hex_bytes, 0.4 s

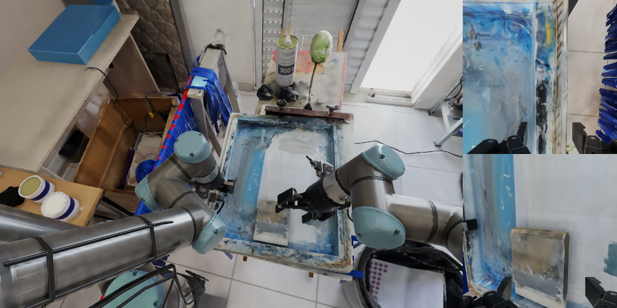R 79 707 228, -55 83 -6, 83 53 -19, 87. L -142 746 328, 1 100 7, -98 0 17, 57. Camera 775, -11 84 53, 99 13 0

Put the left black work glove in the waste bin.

8047F97FB8008008000008008008008008008005AE
